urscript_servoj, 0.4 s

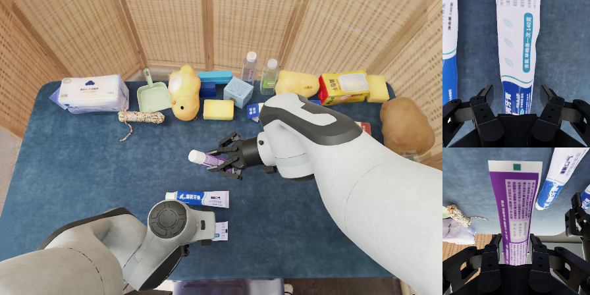R joints 14 16 1 -130 76 121 -6, 471 45 152, -9 84 -54, -99 -12 -2, 34. L joints -17 1 -8 -170 6 171 6, 282 111 29, 0 2 -100, -99 -12 0, 63. Camera 235 9 837, 38 2 -93, 9 -100 1
servoj([0.2414, 0.2743, 0.0173, -2.2746, 1.3333, 2.1147, -0.1036]) # right
rq_move(154) # right
servoj([-0.3036, 0.0162, -0.1378, -2.9701, 0.1097, 2.9760, 0.1125]) # left
rq_move(65) # left

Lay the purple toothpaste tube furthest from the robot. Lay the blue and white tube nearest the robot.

servoj([0.2412, 0.3001, 0.0204, -2.2638, 1.3315, 2.1185, -0.0964]) # right
rq_move(255) # right
servoj([-0.3068, 0.0717, -0.1381, -2.9429, 0.1184, 3.0066, 0.1014]) # left
rq_move(67) # left
